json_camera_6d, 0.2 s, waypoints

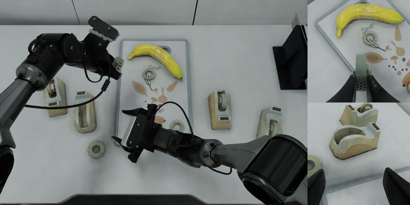R -84 61 837, -78 -22 59, 35 -93 12, 66. L -111 -99 808, 34 3 94, 77 56 -30, 11. Camera 875, 0 -41 -91
{"right": {"position": [-0.084, 0.061, 0.837], "rotation": [-0.525, -0.299, -0.797, 0.351, -0.929, 0.117], "gripper": 0.066}, "left": {"position": [-0.111, -0.099, 0.808], "rotation": [0.536, -0.827, -0.168, 0.771, 0.561, -0.301], "gripper": 0.011}}

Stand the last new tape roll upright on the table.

{"right": {"position": [-0.123, 0.114, 0.854], "rotation": [-0.520, -0.404, -0.753, 0.213, -0.915, 0.343], "gripper": 0.066}, "left": {"position": [-0.154, -0.068, 0.819], "rotation": [0.329, -0.944, 0.031, 0.933, 0.320, -0.167], "gripper": 0.000}}
